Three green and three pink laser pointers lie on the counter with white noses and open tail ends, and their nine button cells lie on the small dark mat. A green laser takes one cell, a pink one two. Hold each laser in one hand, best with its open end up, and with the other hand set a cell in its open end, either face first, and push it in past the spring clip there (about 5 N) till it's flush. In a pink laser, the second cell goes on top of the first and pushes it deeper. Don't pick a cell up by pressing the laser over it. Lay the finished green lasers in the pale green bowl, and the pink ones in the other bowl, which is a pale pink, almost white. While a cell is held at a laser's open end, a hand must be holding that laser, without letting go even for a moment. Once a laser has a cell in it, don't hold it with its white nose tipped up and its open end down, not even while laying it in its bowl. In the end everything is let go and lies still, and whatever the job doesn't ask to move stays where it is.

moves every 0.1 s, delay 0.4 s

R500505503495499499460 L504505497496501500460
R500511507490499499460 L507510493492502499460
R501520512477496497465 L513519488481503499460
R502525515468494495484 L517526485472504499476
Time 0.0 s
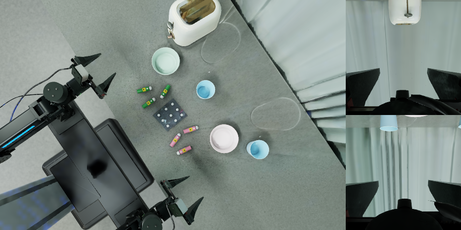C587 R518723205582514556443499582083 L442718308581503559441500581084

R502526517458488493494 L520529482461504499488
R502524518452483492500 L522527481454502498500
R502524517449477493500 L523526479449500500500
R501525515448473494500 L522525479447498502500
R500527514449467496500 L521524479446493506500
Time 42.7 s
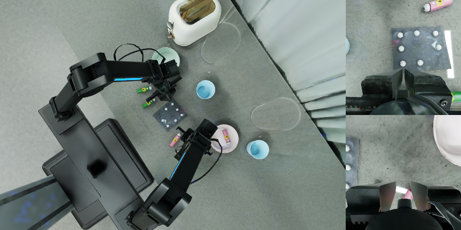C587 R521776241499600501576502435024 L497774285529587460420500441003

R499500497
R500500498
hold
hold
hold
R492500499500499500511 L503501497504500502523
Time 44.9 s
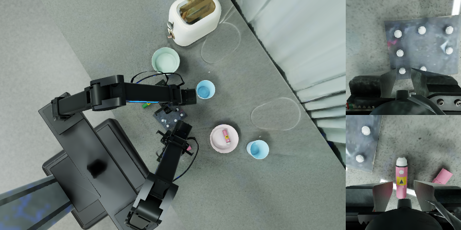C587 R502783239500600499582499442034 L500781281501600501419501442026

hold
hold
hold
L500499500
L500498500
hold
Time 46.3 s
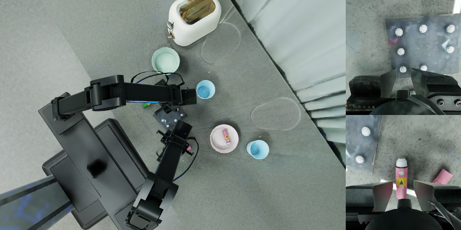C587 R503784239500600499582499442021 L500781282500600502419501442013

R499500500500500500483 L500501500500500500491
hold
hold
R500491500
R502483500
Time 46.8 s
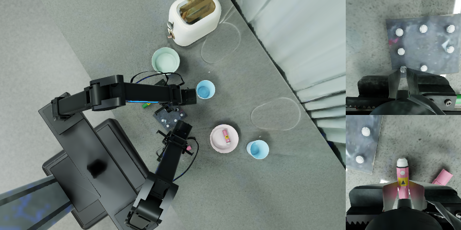C587 R503784239500600499582499442018 L500781282501600502419502442010

R504476500502512501490
R507475500504524502490
R509475502510540508490 L500492499
R510475504516550512490 L500483498
R510476506519555518490 L502467492494500496491
R512477508519556522490 L504456485488500492491
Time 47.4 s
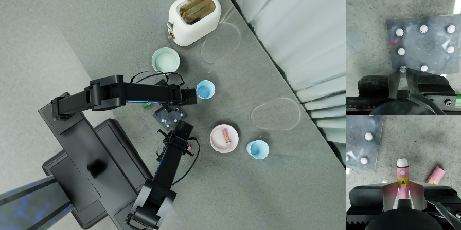C587 R504776239501600502574501433018 L500781282501600502419502442010

R511478510519555527490 L506448473481500488491
R512478511520553531490 L507447467477500486491
R510478513519550536490 L509451464477500486491
R509478515520548539490 L511457463478500486491
R505481516518541541490 L513469465483500489491
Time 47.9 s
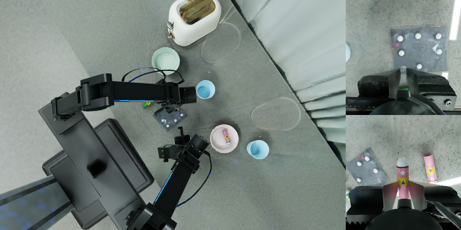C587 R510766240489594533496533406018 L502765277510599491419503441010

R503482516518535541490 L515477467487500491491
R500485517517524534490 L513488474492500495491
R498487517517516527490 L511493482496500498491
R497490517514508515490 L507496491
R496492515511503508490 L503499496
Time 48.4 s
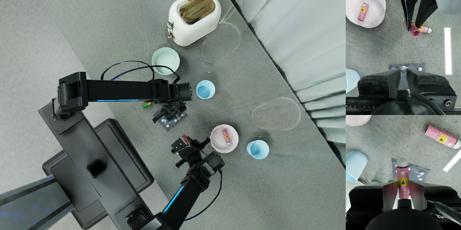C587 R512759245478570568420526447018 L507747262528589464420501440010

R498493510507501503490
R499494506505500501490
R499495503503499500490 L501498499
R499495502 L501498499
R499496502
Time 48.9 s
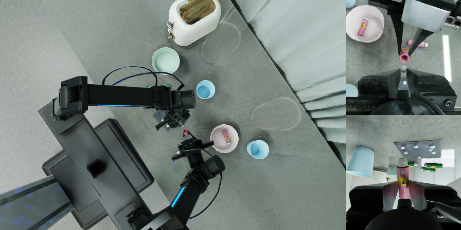C587 R511757250474552581408512463018 L509746258529588462420500441010

R499495503
R500496502
R501497502
R500498501
hold
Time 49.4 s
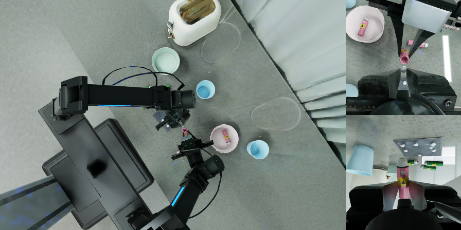C587 R511756251474551582408512463018 L509746258529587461420500441010

hold
hold
hold
L503500495
L505499490
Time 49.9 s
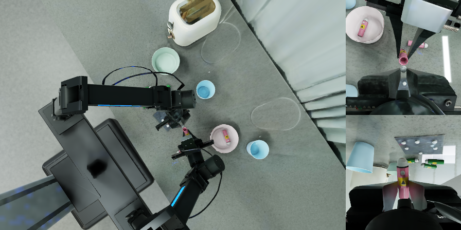C587 R511756251474550583408514463018 L509746258529587461420500441010

L504502492
L501506495
L500508499
L500509500
L500508499
L500505498
L501503497
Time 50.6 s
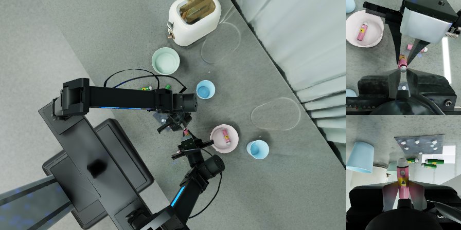C587 R511756251474550583408513463018 L511746255530587460420500441010

L501503497
L501503497
L502502496
L502502497
L501502497
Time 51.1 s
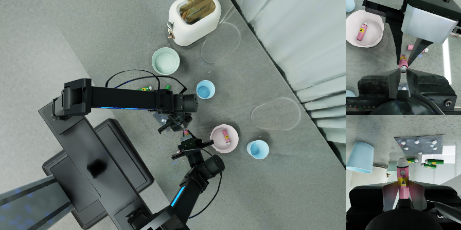C587 R511756251474550582408513463018 L511747254530587460420500440010

L501502497
L501502498
L501502498
L501502498
L501502498
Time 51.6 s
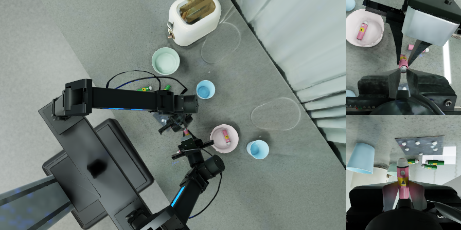C587 R511756251475551582408514463018 L512747254529587461420500440010

L501501498
R499498501
R499498501
R499498501
R499498501
R499498501
R499498501
R499498501
R498498501 L498501501
R498498501 L496501503
R499498501 L496500503
R499498501 L496499504
R499498501 L496499504
L496500503
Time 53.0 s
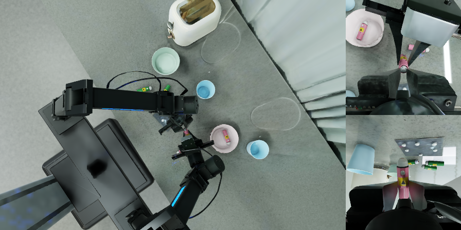C587 R511756251475551582408513463018 L512748254530587461420501440010

L497501503
L497501503
L497501503
L497501503
L498501503
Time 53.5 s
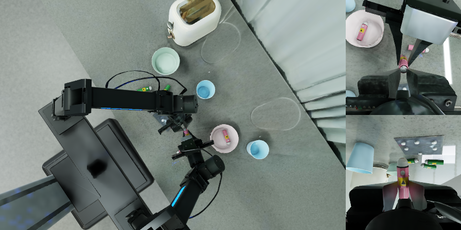C587 R511756251474550582408513463018 L511747254530587460420500440010

L498501502
L498501502
L499501502
L499499502500499500514
L499496503500500500506
R502501500 L499494503497500498500
R501502499 L501494504495499495500
R502503499 L501494503490499492500
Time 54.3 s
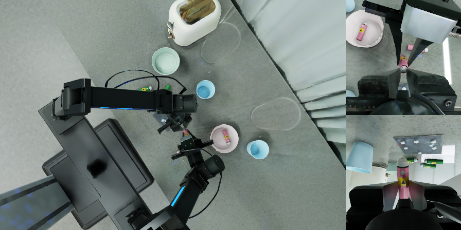C587 R510756251473550583408513462018 L511747254530587460420500440012

R503504498498502499490 L502494501487500490500
R504505498498502499490 L503493500486500489500
R504505498498502499490 L504492498487500490500
R503505498497502499490 L504492497491500493500
R503505498497502500490 L503492498495500496500
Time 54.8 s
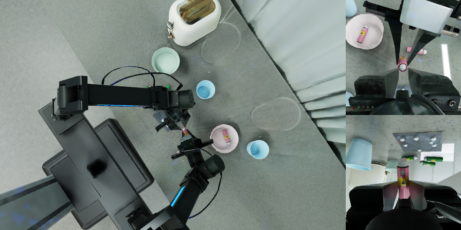C587 R510754252472548583409513461018 L509746256536580451420499440016

R502505498 L503492498498500498500
R501503498 L502493499
R501502499 L502493499
L502493499
L502495499
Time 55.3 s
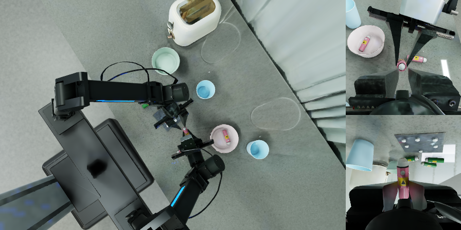C587 R511755252473549583408514462018 L510746256541571444420499440016

L502496500
L502497500
hold
hold
hold
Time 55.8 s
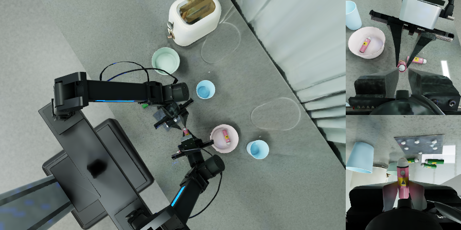C587 R511756251474550583408513463018 L510745255542571443420499440016

hold
L501501499500500500490
L501502497500500499490
L502504497
L501506497
L500507497
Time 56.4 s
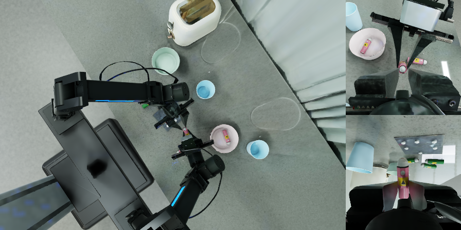C587 R511756251474550583408513463018 L510744255542570443420499440010

L500509497
L501515495
L502522493
R499498500 L502526492
R496494502504498500490 L500528491
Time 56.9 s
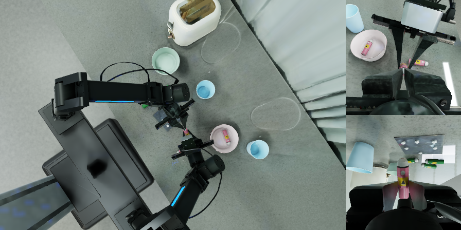C587 R511756251474550583408513463018 L511745255544570443420501440003

R495493504505497500490 L498521494
R493490506506496501490 L496517496502500503500
R493488507506496501490 L496514497502500503500
R493488507506495502490 L496514496502500504500
R492489507506495501490 L495514496502500504500
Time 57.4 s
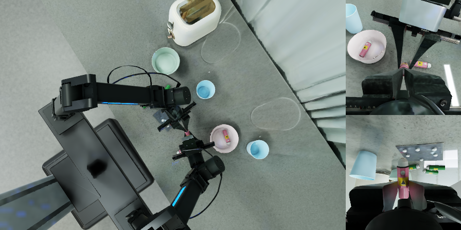C587 R513759249478555581407512466018 L513751253545567442420501440002

R492489506506495501490 L495514497502501503500
R492489506506495501490 L495514496502501503500
R492489506506495501490 L495514496502500503500
R492489506506496501490 L492496503502500503500
R492489506506496501490 L489478510502501503500
